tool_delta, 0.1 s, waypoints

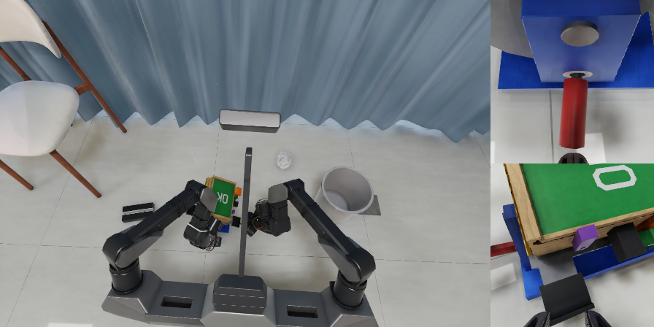R 14 1176 349, -61 74 29, 44 1 90, 26. L -144 1236 273, 2 98 20, 99 0 -11, 0. Camera 1284, 2 87 49, 100 -2 0

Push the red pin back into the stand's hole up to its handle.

R500500500500500500501 L514500503499501499500
